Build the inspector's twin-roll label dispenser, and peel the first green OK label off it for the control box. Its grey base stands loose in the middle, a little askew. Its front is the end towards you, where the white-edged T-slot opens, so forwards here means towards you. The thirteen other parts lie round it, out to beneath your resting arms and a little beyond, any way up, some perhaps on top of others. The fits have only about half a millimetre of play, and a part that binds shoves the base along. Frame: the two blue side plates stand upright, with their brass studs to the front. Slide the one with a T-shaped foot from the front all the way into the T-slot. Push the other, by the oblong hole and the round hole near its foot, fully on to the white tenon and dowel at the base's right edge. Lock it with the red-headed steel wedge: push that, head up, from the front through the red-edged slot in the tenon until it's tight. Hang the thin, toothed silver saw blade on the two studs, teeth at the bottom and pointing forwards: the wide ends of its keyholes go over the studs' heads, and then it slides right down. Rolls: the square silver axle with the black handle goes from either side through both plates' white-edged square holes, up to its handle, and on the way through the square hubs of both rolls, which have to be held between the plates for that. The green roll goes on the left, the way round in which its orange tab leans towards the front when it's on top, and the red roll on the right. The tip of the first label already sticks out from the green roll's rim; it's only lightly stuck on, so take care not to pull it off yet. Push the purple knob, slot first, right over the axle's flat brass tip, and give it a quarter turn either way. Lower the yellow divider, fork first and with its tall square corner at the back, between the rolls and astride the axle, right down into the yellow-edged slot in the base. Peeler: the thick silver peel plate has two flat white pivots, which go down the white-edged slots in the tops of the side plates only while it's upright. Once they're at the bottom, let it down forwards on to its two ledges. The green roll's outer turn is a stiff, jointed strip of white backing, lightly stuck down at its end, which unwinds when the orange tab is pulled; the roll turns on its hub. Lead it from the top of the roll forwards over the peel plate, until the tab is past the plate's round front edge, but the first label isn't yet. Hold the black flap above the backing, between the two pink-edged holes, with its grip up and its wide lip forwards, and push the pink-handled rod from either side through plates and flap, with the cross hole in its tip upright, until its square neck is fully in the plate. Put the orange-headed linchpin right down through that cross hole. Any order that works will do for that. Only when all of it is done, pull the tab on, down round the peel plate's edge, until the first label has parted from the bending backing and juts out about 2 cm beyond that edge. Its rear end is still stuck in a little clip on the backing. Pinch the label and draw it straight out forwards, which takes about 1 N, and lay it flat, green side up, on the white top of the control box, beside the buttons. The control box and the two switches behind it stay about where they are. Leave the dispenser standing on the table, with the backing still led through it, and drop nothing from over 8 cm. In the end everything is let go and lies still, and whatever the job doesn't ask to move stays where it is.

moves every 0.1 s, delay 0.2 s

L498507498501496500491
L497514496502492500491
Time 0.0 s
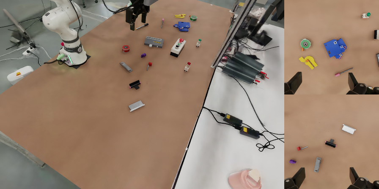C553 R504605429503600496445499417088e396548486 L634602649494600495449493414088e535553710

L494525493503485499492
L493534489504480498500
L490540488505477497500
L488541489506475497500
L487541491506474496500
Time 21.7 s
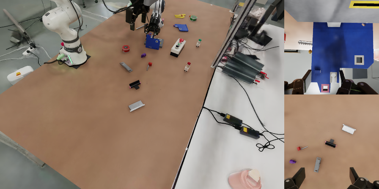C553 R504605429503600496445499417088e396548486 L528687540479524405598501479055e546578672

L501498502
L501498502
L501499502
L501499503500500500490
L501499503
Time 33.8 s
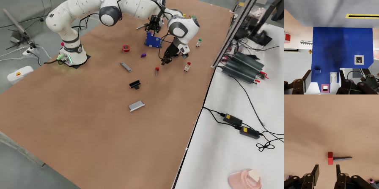C553 R553697474461592500499500400038e465606479 L530687547479523405598501479055e546575675

R501501497
R502501497
R502500498
hold
hold
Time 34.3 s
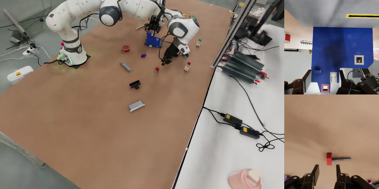C553 R553697473461592499501499400038e465606479 L530687547479523405598501479055e546575675

hold
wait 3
R495507501501500501500
R492515501
R489522502501500502500
R487525502
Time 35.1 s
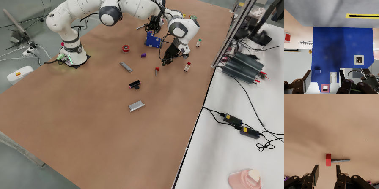C553 R553698473461592499501499400038e465606479 L530687547479523405598501479055e546575675

R487524502
R488521501
R490514501
R490511501
R491508501
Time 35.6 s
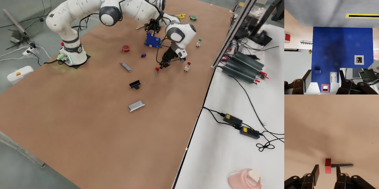C553 R550707473460592498502499400038e465606479 L530687547479523405598501479055e546575675

R491506501
R491505501
R491505501
R491503501
R491502501
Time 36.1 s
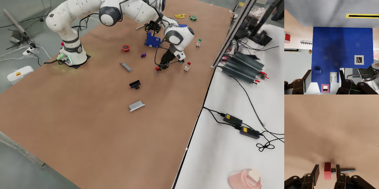C553 R549711473460592498502499400038e465606478 L530687547479523405598501479055e546575675

R491502501
R492500501
R493498501
R494496501
R494496501
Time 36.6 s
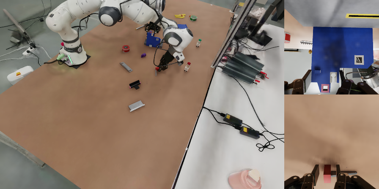C553 R548713473460592499503500400038e464606478 L530687547479523405598501479055e546575675

R494496501
R494496501
R495496501
R496497502
R498498503
R500500504
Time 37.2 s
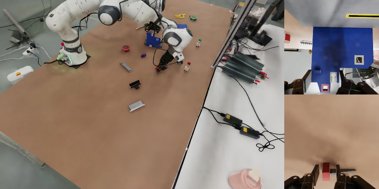C553 R547712472460592499502499400038e464604478 L530687547479523405598501479055e546575675

R501501504
R501502504
R501502502
R501501501
hold
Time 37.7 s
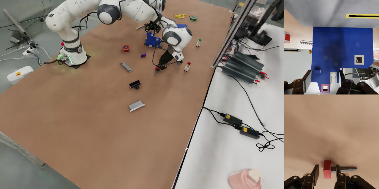C553 R546712473460592499502500400038e463603478 L530687547479523405598501479055e546575675

hold
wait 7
R502501500500500501462
R502501500500500501462
R502501500500500501464
R501501501500500501479
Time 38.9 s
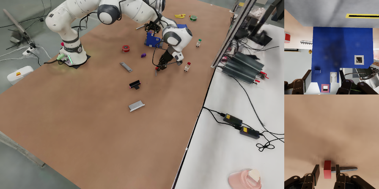C553 R546712473460592499501500400021e464603477 L530687547479523405598501479055e546575675

R500501501500500501486
R500501501500500501486
R500501501500500501486
hold
hold
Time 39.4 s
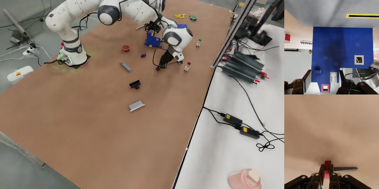C553 R547712473459591500501500400014e464604477 L530687547479523405598501479055e546575675

hold
hold
R500494500
R500486500
R500474499
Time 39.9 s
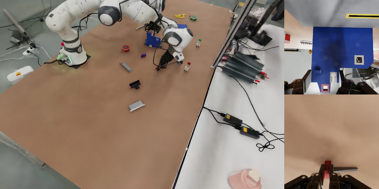C553 R547712473459591500501500400014e464605478 L530687547479523405598501479055e546575675

R499463498
R498456498
R497452498
R496463498
R495475498
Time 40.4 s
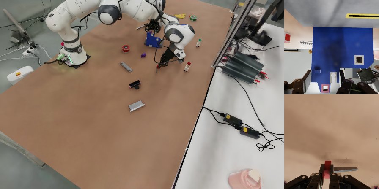C553 R548703473459591500501501400014e464603478 L530687547479523405598501479055e546575675

R495486498
R494492498
R494493498
R494493498
R494493498
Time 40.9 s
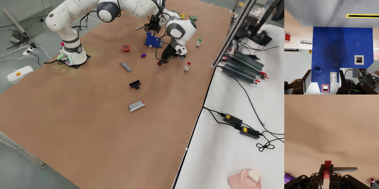C553 R548699474459591500500500400014e462600478 L530687547479523405598501479055e546575675

R494493498
R495494498
R496496497
R498499497
R499501497
R501503498
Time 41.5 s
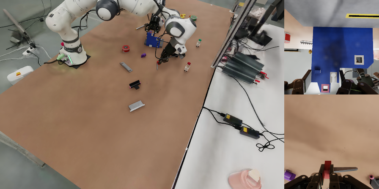C553 R547696474459591500501500400014e462598478 L530687547479523405598501479055e546575675

R502503499
R503502499
R504502500
R504502500
R503502500
R502502500
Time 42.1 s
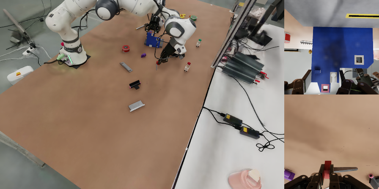C553 R546697473459591500501500400014e461598478 L530687547479523405598501479055e546575675

R502501500
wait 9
R498499505503498498490
R496496510507496497490
R489491520512493494490
R481485527517491493490
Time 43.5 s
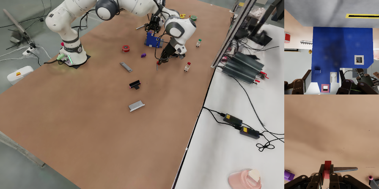C553 R548698474461592501504503400014e460595477 L530687547479523405598501479055e546575675

R473479531519489491490
R467474533520488491490
R463474534520487490490
R461477535519487489490
R461481535518487488490
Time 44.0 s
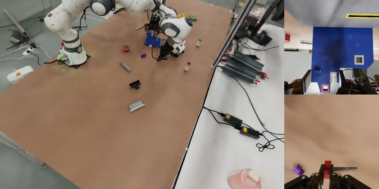C553 R546694484470594518519524405014e455587474 L530687547479523405598501479055e546575675

R461485535518487488490
R462488534517487487490
R463489534517488486490
R464491533516488485490
R464492533515488485490
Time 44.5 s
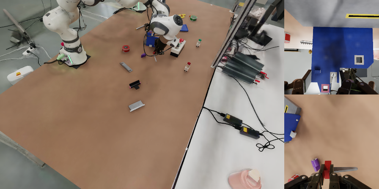C553 R538690497481591538541542419014e444575470 L530687547479523405598501479055e546575675

R464493532515488484490
R464493532514489484490
R465494532514489483490
R465494531513489483490
R465494531512490482490
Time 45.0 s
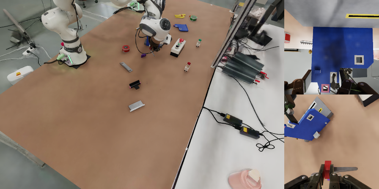C553 R531689510493582556562548438014e436568467 L530687547479523405598501479055e546575675

R466495530511490481490
R466497529511491481490
R466499529510491481490
R466503529510491481490
R467506530510492480490
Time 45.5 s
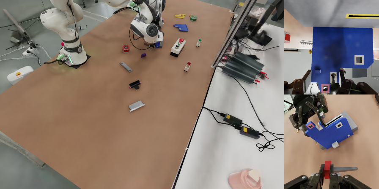C553 R523688523504570572581540457014e431566463 L530687547479523405598501479055e546575675

R469510531510492480490
R471514533511492479490
R473516533512493480490
R476517534513494480490
R479516532513495482490
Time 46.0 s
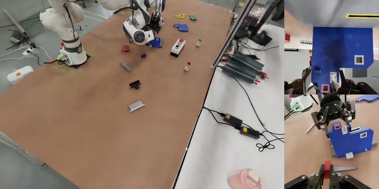C553 R514692533513558581594519471014e430569456 L530687547479523405598501479055e546575675

R481514531513496483490
R487515528511497485490
R491514525509498488490
R494510521507499492490
R500508516505500495490e505540473
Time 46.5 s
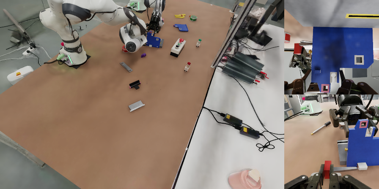C553 R508700542518544588598502479014e434582443 L530687547479523405598501479055e546575675

R504506511503501497490e503534478
R505504508502500498490
R504502508502500498490
R502499507e498522485
R501500506e498521486
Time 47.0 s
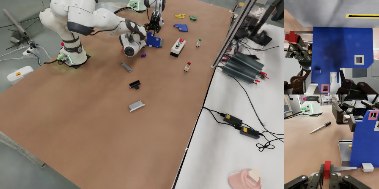C553 R509706545521540589597499477014e437594436 L530687547479523405598501479055e546575675

R500500507
R501499507
R501497507
R500496506e496513490
R498495505e495510491
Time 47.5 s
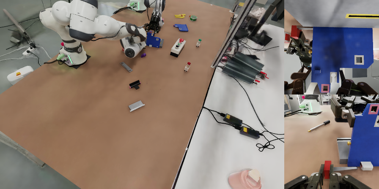C553 R511708546521540589597498478014e438600433 L530687547479523405598501479055e546575675

R497493505
R497491505
R497490504
R496491504
R495494503
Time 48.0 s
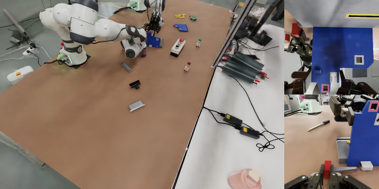C553 R511709546521539589598498478014e438603432 L530687547479523405598501479055e546575675

R493498502
R494500501
R496501500
hold
hold
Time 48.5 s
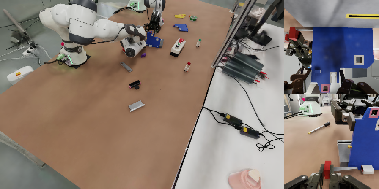C553 R510707547521539590598498478014e437603431 L530687547479523405598501479055e546575675

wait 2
R503501501
R504502502
R506503502
R507504503
R509504503e504512499
R510504503e505513499
R511504503
R510502503
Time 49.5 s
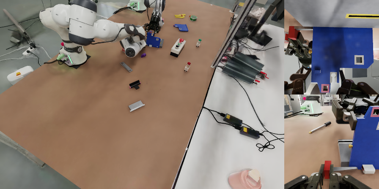C553 R510708547520540589598498479014e437604431 L530687547479523405598501479055e546575675

R509502502
R508502501
R507502501
R506502501
R505502501
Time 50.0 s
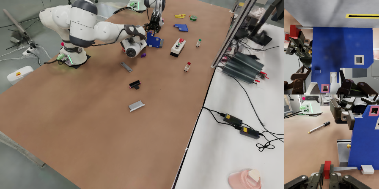C553 R512708547521539590598498478014e438606430 L530687547479523405598501479055e546575675

R504502502
R502502502
R501502502
R499502501
R499502500
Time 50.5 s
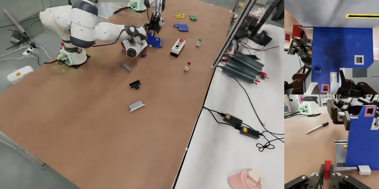C553 R513708548521539590598498478014e438606430 L530687547479523405598501479055e546575675

R498502499
R499502499
hold
hold
hold
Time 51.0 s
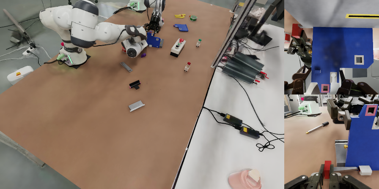C553 R513708548521539590598498478014e438607431 L530687547479523405598501479055e546575675

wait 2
R500499499
R502499499
R503499499
R503499499
R504499499
R503499499
R504499499500499501490
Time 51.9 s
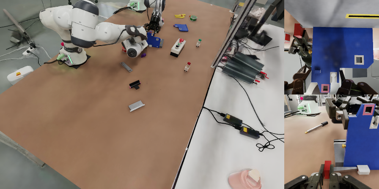C553 R514708548521539589597498478014e439607431 L530687547479523405598501479055e546575675

R505499498
R507500498
R508500497
R508500497
R508500497
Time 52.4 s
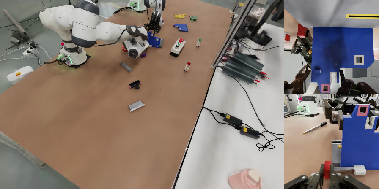C553 R517708547521539590597498478014e440607432 L530687547479523405598501479055e546575675

R507500498
R507500498
R506500498
R505500498
R503500499
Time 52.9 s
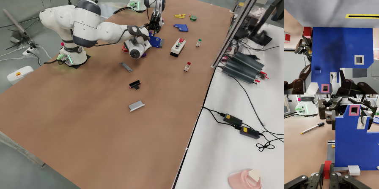C553 R520708547521538590597498478014e441607432 L530687547479523405598501479055e546575675

R502500499
hold
hold
hold
hold
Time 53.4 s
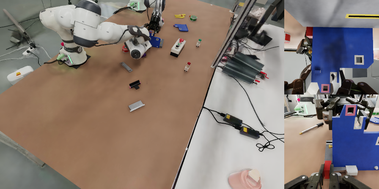C553 R521708547521538590597498478014e441607433 L530687547479523405598501479055e546575675

hold
hold
hold
hold
hold
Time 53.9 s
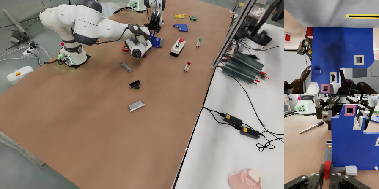C553 R521708547520540589598499479014e442605434 L530687547479523405598501479055e546575675

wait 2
R500500499
R502500498501499500490
R504499498
R506499497
R507499497
R507499498500499500490
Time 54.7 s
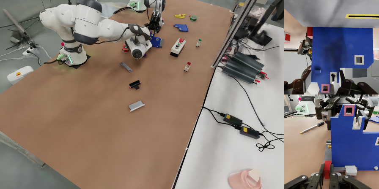C553 R522708546519539590598499479014e442605435 L530687547479523405598501479055e546575675

R506499498
R506499498
R505499498
R505499498
R507499498
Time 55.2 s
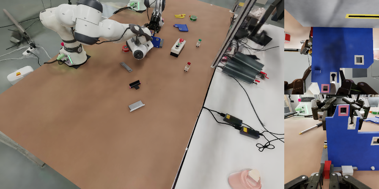C553 R523708546519538591598500480014e443605435 L530687547479523405598501479055e546575675

R508499498
R509499497
R510499497
R510499497
R509499497
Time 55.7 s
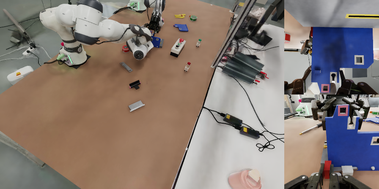C553 R523708546518538591598500480014e443605435 L530687547479523405598501479055e546575675

R509500497
R509500497
R509500497
R508499497
R506499497 L497500500
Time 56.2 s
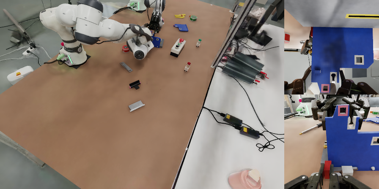C553 R524708546518538591598500481014e443605436 L531687547479523405598501479055e546575676

R505499497 L496500500
R504499497 L496500500
R504499497 L496500500
R504499497 L496500500
R504499497 L496500500
R504499497 L496500500
R504499497 L496500500
R503499497 L496500500
R503499497 L496500500
R503499497 L496500500
R503499497 L496500500
R503500498 L496501500
R503500498 L496501500
R504500499 L496502501
R505499500 L496503502
R505500499 L496503501
R505501499 L496503500
R506500499 L496503501
R506499498 L496503501
R506500498 L496503501
R507500499 L496503501
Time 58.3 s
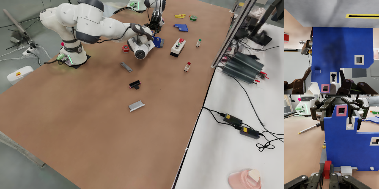C553 R525708546517539590598500481014e444604437 L531687548480523405598501479055e546574676

R507500498 L496503501
R507500498 L496503501
R507500498 L496503501
R507500498 L496503501
R507500498 L496503501
R507500498 L496503501
R507500498 L496503501
R507500498 L496503501
R507500498 L496503501
R507500498 L496503501
R507500498 L496503501
R507500498 L496503501
R507500498 L496503501
R507500498 L496503501
R507500498 L496503501
R504500499500501500514 L497502501499500501514
R502500499500501500512 L498501500499500501512
R502500499500501500512 L498501500499500500512
L501501500499500500507
R496501502 L506502501
